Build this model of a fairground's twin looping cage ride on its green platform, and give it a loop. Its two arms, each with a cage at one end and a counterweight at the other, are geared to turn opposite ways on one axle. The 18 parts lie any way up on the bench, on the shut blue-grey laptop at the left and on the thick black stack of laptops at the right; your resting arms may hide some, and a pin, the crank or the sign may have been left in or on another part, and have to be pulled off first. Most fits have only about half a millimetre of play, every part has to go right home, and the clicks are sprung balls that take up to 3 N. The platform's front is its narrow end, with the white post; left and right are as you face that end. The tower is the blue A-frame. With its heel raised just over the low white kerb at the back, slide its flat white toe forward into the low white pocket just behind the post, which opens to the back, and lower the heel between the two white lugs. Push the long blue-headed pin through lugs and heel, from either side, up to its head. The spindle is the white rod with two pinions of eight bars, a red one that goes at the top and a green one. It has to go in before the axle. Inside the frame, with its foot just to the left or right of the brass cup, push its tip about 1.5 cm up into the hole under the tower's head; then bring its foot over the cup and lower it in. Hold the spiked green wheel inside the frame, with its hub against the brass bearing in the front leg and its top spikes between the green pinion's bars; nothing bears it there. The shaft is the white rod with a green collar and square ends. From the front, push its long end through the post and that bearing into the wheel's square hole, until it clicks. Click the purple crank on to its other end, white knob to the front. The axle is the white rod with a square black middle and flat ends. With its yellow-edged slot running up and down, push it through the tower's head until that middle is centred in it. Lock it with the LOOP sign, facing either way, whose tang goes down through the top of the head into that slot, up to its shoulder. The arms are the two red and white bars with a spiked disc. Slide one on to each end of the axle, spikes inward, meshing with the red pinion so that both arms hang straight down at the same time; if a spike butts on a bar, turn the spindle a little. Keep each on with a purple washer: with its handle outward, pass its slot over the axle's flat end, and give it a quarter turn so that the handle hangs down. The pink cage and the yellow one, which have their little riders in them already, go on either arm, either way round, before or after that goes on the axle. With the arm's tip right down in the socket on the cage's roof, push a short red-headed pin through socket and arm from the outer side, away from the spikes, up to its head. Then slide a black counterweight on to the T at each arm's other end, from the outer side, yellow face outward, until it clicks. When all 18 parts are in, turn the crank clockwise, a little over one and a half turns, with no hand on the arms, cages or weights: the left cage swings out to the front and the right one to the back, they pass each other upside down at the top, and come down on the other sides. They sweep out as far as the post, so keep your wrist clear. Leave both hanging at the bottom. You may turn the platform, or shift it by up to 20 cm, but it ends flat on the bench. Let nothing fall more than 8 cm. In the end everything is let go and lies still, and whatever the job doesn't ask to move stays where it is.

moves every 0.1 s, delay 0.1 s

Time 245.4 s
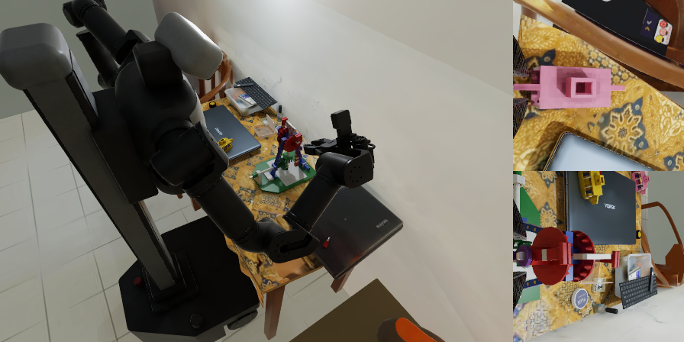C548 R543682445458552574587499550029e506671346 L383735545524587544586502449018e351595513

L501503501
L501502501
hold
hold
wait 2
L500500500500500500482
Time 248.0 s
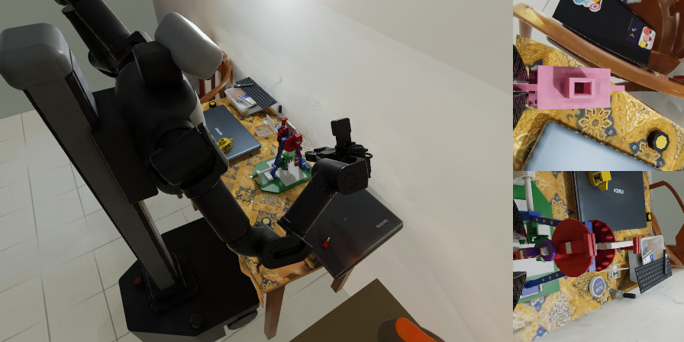C548 R547691438471557577595504532029e498675341 L383712545524587544586502449006e355573500

R518554437487530504500e453517475
R516554422485532503500e449513473
R511551410483532502500e447508472
R505544403482532501500e448503472
R500534402483530500500e451498474
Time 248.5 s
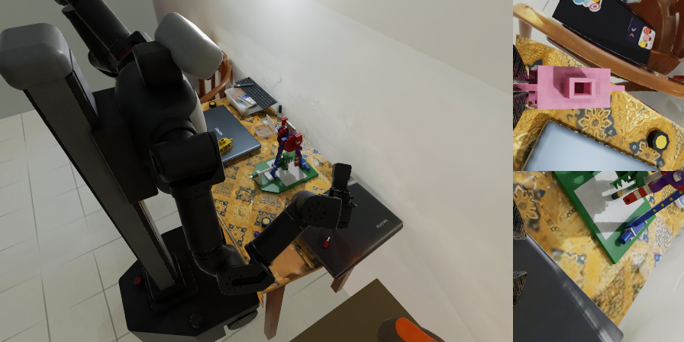C548 R555718398511577563596508473029e476681329 L383712545524587544586502449006e355573500

R495523411485524500500e459495478
R493513428487519500500e469494483
R494506456492511499500e481495490
R497501484497504499500e491498496
R499500496
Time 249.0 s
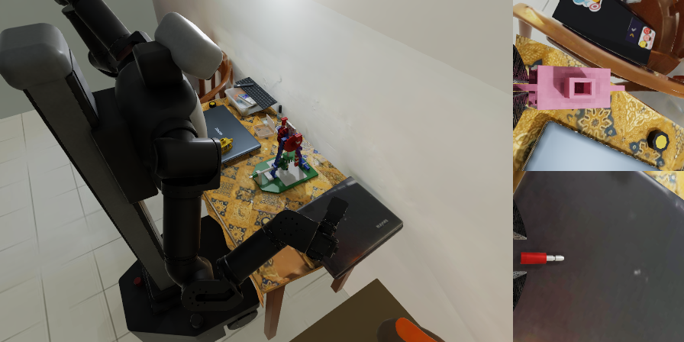C548 R554724369527586543585500447029e461679322 L383712545524587544586502449006e355573500

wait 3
R501502501
R502504502
R502505502
R503504503
R503504502
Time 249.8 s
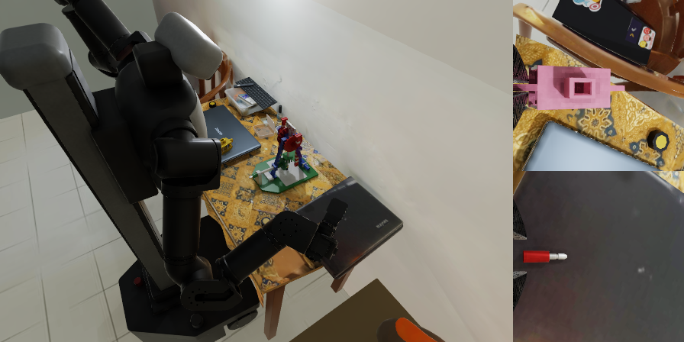C548 R554726369527587542584500446029e461680322 L383712545524587544586502449006e355573500

R502504502500499500495
R502504502500499500495
R502504503
R502504503
R501504503
